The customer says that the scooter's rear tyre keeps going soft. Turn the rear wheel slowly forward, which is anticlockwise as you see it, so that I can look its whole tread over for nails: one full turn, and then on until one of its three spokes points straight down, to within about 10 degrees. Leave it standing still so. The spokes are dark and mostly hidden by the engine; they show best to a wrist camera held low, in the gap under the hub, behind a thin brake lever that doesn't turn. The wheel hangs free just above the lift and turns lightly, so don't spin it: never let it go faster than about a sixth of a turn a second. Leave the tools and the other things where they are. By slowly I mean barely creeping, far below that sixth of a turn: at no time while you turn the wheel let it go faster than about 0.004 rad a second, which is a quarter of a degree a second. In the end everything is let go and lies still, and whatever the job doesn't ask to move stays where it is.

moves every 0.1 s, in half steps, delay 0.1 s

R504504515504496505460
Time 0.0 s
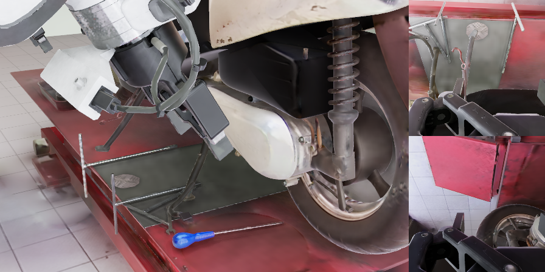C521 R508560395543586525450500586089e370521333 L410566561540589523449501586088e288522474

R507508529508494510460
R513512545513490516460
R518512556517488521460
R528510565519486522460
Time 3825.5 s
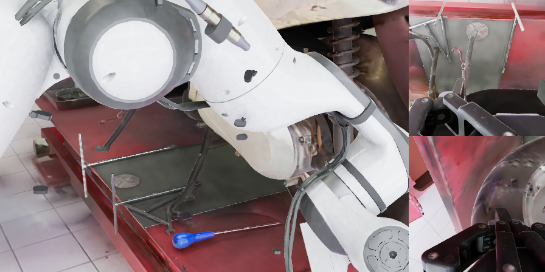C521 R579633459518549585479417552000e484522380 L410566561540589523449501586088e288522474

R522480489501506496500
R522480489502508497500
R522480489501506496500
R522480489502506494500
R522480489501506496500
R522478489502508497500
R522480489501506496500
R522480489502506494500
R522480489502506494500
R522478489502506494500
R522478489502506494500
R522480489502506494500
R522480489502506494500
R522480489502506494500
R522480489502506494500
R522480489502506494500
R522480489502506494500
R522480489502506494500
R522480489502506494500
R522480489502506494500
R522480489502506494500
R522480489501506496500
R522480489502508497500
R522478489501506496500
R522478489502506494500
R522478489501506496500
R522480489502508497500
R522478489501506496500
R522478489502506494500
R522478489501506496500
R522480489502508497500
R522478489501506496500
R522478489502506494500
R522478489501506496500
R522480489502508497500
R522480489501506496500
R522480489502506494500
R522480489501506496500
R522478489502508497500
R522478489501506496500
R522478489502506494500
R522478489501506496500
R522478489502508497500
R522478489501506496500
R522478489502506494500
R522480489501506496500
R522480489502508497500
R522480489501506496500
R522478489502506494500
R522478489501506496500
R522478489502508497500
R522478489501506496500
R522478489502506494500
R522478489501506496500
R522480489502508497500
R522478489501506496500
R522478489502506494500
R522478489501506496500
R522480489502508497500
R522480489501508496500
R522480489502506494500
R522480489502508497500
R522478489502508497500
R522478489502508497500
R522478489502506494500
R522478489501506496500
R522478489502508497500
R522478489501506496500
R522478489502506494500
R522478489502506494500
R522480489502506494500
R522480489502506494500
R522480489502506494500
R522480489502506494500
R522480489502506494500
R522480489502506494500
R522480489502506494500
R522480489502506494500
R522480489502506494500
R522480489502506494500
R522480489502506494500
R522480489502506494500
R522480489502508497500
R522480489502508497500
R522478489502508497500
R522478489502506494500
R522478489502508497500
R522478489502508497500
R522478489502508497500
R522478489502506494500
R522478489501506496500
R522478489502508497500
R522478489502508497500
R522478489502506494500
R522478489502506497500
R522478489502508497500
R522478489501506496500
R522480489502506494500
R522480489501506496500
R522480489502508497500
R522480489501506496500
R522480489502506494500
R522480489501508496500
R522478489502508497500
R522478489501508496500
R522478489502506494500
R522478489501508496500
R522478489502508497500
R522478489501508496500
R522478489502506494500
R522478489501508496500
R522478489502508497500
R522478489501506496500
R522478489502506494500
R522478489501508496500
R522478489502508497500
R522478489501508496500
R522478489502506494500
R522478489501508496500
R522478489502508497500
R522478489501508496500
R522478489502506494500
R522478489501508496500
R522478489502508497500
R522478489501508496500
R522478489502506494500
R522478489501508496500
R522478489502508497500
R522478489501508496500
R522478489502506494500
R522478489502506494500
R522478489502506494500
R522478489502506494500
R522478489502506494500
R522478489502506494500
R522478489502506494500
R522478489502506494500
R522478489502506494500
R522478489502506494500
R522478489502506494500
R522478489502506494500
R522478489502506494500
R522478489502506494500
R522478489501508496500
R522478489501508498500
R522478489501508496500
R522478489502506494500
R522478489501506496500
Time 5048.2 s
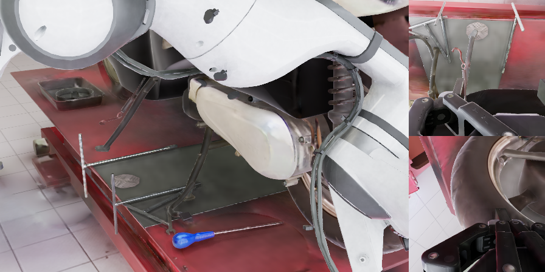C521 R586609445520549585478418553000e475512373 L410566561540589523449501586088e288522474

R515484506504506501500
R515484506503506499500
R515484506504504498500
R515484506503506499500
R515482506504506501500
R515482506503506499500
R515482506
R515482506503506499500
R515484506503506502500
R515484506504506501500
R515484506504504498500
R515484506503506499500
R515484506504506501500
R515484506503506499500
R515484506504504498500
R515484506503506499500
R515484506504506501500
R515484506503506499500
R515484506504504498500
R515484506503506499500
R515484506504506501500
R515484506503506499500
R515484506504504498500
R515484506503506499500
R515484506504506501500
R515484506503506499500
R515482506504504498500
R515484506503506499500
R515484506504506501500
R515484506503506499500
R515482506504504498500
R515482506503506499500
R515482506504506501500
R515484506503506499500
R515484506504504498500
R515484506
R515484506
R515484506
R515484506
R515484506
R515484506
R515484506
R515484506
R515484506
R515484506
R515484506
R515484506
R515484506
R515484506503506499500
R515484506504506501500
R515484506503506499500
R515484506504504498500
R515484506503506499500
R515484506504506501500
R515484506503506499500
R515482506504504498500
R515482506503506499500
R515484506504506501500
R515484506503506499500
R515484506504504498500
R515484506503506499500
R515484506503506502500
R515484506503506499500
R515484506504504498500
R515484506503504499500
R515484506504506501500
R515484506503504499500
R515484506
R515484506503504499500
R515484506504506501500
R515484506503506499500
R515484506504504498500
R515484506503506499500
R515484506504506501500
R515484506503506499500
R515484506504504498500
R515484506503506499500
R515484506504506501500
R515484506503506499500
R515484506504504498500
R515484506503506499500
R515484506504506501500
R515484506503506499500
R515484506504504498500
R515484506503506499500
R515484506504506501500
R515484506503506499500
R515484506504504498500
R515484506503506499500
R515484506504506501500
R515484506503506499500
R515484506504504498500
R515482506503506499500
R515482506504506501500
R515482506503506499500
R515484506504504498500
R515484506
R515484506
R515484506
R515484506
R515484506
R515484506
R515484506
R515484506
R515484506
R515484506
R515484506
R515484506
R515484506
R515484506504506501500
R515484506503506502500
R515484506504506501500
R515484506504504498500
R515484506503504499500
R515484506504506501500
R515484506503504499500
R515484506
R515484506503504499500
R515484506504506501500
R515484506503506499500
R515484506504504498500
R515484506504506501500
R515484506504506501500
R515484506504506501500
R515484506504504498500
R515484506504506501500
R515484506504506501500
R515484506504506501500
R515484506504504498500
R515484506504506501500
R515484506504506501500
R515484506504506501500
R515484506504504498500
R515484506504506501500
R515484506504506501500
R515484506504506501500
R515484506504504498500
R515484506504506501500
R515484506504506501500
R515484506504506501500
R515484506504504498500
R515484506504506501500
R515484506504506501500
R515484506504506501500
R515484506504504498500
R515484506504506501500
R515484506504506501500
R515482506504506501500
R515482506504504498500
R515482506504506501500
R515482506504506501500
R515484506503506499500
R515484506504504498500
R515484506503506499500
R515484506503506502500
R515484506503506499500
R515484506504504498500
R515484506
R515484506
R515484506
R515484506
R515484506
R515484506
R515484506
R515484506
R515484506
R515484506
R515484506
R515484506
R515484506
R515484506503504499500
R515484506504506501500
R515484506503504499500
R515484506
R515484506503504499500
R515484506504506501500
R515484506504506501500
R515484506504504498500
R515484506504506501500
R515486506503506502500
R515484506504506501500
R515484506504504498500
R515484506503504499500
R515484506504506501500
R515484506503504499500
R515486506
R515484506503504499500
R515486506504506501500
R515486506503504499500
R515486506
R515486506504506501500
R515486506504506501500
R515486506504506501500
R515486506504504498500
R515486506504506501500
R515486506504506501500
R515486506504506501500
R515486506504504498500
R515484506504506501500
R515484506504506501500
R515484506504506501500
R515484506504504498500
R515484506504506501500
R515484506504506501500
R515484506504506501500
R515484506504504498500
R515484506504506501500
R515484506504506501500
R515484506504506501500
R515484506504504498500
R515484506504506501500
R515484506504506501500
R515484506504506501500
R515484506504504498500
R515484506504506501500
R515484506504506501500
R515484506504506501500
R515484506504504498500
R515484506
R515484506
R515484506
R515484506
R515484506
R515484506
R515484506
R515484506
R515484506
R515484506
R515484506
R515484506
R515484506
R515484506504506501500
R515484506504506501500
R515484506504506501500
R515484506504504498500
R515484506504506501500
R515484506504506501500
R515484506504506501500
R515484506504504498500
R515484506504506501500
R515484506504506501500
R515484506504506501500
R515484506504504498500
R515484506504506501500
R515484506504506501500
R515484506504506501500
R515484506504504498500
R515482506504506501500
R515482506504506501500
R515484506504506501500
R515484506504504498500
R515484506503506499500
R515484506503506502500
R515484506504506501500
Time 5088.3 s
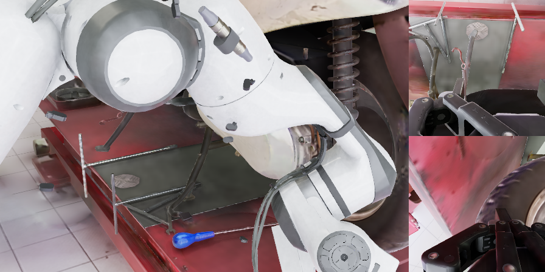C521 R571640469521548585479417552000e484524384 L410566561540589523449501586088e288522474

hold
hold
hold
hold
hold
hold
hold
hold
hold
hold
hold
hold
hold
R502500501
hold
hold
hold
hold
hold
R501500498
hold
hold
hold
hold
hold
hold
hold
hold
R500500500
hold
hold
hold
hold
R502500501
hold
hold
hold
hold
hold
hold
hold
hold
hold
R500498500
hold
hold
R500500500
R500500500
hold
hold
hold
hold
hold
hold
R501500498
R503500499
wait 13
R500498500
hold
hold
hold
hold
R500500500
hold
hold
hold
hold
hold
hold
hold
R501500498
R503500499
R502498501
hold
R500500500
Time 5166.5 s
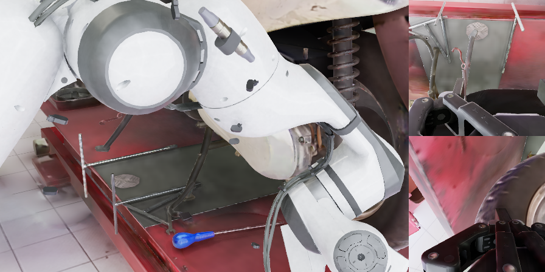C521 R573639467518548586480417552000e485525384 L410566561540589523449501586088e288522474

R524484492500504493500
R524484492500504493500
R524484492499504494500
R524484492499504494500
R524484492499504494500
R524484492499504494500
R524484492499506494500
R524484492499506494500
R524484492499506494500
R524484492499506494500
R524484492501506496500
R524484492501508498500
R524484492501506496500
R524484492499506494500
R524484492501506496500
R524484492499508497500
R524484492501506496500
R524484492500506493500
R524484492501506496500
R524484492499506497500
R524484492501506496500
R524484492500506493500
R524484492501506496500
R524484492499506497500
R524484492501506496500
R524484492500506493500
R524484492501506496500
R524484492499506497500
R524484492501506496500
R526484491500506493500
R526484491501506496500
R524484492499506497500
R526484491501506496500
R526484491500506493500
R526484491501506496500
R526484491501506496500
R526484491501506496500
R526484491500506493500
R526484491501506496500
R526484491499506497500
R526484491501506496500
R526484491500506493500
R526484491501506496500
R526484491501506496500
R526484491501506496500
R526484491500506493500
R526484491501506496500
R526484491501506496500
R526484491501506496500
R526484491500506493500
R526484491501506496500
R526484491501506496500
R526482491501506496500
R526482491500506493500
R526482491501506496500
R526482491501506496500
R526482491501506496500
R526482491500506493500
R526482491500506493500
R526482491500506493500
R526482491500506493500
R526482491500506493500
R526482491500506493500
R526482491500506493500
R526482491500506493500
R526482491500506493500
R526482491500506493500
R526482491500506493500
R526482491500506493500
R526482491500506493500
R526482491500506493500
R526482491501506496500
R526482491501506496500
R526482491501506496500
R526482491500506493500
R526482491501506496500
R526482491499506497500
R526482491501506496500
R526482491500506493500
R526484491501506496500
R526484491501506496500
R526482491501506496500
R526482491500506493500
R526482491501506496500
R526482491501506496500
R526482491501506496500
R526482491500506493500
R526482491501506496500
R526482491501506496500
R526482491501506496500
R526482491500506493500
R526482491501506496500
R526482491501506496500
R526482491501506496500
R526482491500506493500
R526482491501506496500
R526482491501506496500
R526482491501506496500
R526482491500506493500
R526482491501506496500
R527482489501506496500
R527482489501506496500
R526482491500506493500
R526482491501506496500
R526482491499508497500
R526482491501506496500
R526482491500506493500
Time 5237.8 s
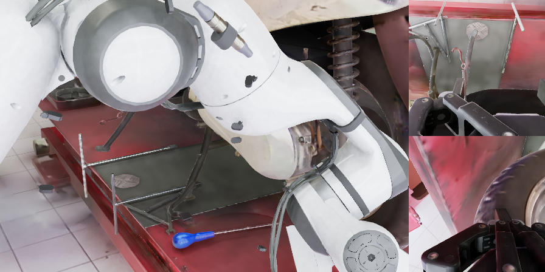C521 R575638464518549585479417552000e484524383 L410566561540589523449501586088e288522474

R526482486501508496500
R526482486501508498500
R526482486501508496500
R526482486500506493500
R527482485501506496500
R527482485501508496500
R526482486501506496500
R526482486500506493500
R526482486501506496500
R526482486501508496500
R526482486501508496500
R526482486500506493500
R526482486501508496500
R526482486502508497500
R526482486501508496500
R526482486500506493500
R526482486500506493500
R526482486500506493500
R526482486500506493500
R526482486500506493500
R526482486500506493500
R526482486500506493500
R526482486500506493500
R526482486500506493500
R526482486500506493500
R526482486500506493500
R526482486500506493500
R526482486500506493500
R526482486500506493500
R526482486501508496500
R526482486502508497500
R526482486501508496500
R526482486500506493500
R527482485501508496500
R527482485502508497500
R527482485501508496500
R527482485500506493500
R527482485501508496500
R527482485501508496500
R527482485501508496500
R527482485500506493500
R527482485501508496500
R527482485501508496500
R527482485501508496500
R527482485500506493500
R527482485501508496500
R527482485501508496500
R527482485501508496500
R527482485500506493500
R527482485501508496500
R527482485501508496500
R527482485501508496500
R527482485500506493500
R527482485501508496500
R527480485501508496500
R527480485501508496500
R527480485500506493500
R527482485501508496500
R527482485502508497500
R527482485501508496500
R526482484500506493500
R526482484501508496500
R526482484502508497500
R526482484501508496500
R526482484500506493500
R526482484501508496500
R526482484501508498500
R526482484501508496500
R526482484500506493500
R526482484501506496500
R526482484501508496500
R527482485501506496500
R526482486500506493500
R526482486501506496500
R526482486502508497500
R526482486501506496500
R526482486500506493500
R526482486500506493500
R526482486500506493500
R526482486500506493500
R526482486500506493500
R526482486500506493500
R526482486500506493500
R526482486500506493500
R526482486500506493500
R526482486500506493500
R526482486500506493500
R526482486500506493500
R526482486500506493500
R526482486500506493500
R526482486501506496500
R526482486502508497500
R526482486501506496500
R526482486500506493500
R526482486501508496500
R526482486502508497500
R526482486501508496500
R526482486500506493500
R525482485501508496500
R525482485502508497500
R525482485501508496500
R525482485500506493500
R525482485501508496500
R525482485502508497500
R525482485501508496500
R526482484500506493500
R526482484501508496500
R526482484502508497500
R525482485501508496500
R526482484500506493500
R525482485501508496500
R525482485502508497500
R526482484501508496500
R526482484500506493500
R526482484501508496500
R526482484502508497500
R526482484501508496500
R526482484500506493500
R525482485501508496500
R525482485501508498500
R525482485501506496500
R526482484500506493500
R526482484501506496500
R525482485502508497500
R525482485501506496500
R525482485500506493500
R525482485501506496500
R525482485502508497500
R525482485501506496500
R525482485500506493500
R525482485501506496500
R525482485502508497500
R525482485501506496500
R525482485500506493500
R525482485501508496500
R525482485502508497500
R525482485501508496500
R525482485500506493500
R525482485500506493500
R525482485500506493500
R525482485500506493500
R525482485500506493500
R525482485500506493500
R525482485500506493500
R525482485500506493500
R525482485500506493500
R525482485500506493500
R525482485500506493500
R525482485500506493500
R525482485500506493500
R525482485500506493500
R525482485501508496500
R525482485502508497500
R525482485501508496500
R525482485500506493500
R525482485501508496500
R525482485502508497500
R525482485501508496500
R525482485500506493500
R525482485501508496500
R526482484502508497500
R526482484501508496500
R525482485500506493500
R525482485501508496500
R525482485501508498500
R525482485501508496500
R525482485500506493500
R526482484501506496500
R526482484501508496500
R526482484501506496500
R525482485500506493500
R525482485501506496500
R525482485502508497500
R525482485501506496500
R525482485500506493500
R525482485501506496500
R525482485502508497500
R525482485501506496500
R525482485500506493500
R525482485501506496500
R525482485502508497500
R525482485501508496500
R525482485500506493500
R525482485501508496500
R525482485502508497500
R525482485501508496500
R525482485500506493500
R525482485501508496500
R525482485502508497500
R525482485501508496500
R525482485500506493500
R525482485501506496500
R526482484502508497500
R526482484501508496500
R525482485500506493500
R525482485501508496500
R525482485502508497500
R525482485501508496500
R525482485500506493500
R525482485500506493500
R525482485500506493500
R525482485500506493500
R525482485500506493500
R525482485500506493500
R525482485500506493500
R525482485500506493500
R525482485500506493500
R525482485500506493500
R525482485500506493500
R525482485500506493500
R525482485500506493500
R525482485500506493500
R525482485501508496500
R525482485502508497500
R525482485501508496500
R525482485500506493500
R526482484501508496500
R526482484502508497500
R526482484501508496500
R526482484500506493500
R525482485501508496500
R526482484499508497500
R526482484501508496500
R525482485500506493500
R525482485501506496500
R525482485501508496500
R525482485501506496500
R525482485500506493500
R525482485501506496500
R525482485502508497500
R525482485501508496500
R525482485500506493500
R525482485501508496500
R525482485501508498500
R525482485501508496500
R525482485500506493500
R526482484501506496500
R526482484501508496500
R526482484501506496500
R525482485500506493500
R525482485501506496500
R525482485502508497500
R525482485501506496500
R525482485500506493500
R525482485501506496500
R525482485502508497500
R525482485501506496500
R525482485500506493500
R525482485501506496500
R525482485502508497500
R525482485501508496500
R525482485500506493500
R525482485501508496500
R525482485502508497500
R525482485501508496500
R525482485500506493500
R525482485501508496500
R525482485502508497500
R525482485501508496500
R525482485500506493500
R525482485500506493500
R525482485500506493500
R525482485500506493500
R525482485500506493500
R525482485500506493500
R525482485500506493500
R525482485500506493500
R525482485500506493500
R525482485500506493500
R525482485500506493500
R525482485500506493500
R525482485500506493500
R525482485500506493500
R525482485501508496500
R526482484502508497500
R526482484501508496500
R525482485500506493500
R525482485501506496500
R526482484502508497500
R525482485501508496500
R525482485500506493500
R525482485501508496500
R525482485499508497500
R525482485501508496500
R525482485500506493500
R525482485501506496500
R525482485501508496500
R525482485501506496500
R525482485500506493500
